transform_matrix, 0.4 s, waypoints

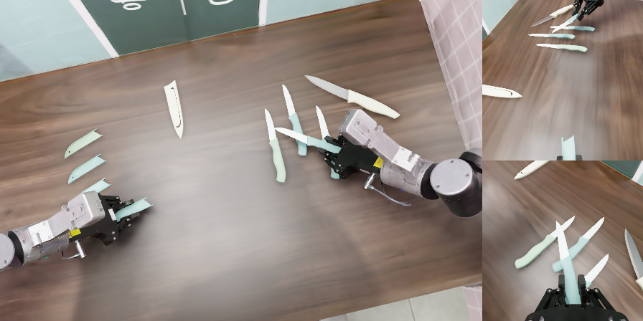R 386 -187 60, 51 51 -69, 70 -72 -1, 18. L 357 195 55, 15 -70 -70, -98 -21 0, 17. Camera 260 9 951, 15 -4 -99, -23 -97 0
right matrix: 0.500 0.697 0.514 0.386 0.480 -0.717 0.505 -0.187 0.721 -0.006 -0.693 0.060; gripper: 0.018
left matrix: 0.144 -0.978 0.152 0.357 -0.685 -0.209 -0.698 0.195 0.715 -0.004 -0.700 0.055; gripper: 0.017

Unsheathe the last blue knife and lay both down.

right matrix: 0.674 0.300 0.675 0.385 0.209 -0.954 0.215 -0.290 0.709 -0.004 -0.705 0.053; gripper: 0.000
left matrix: 0.214 -0.953 0.217 0.360 -0.674 -0.305 -0.673 0.252 0.707 -0.002 -0.707 0.050; gripper: 0.000
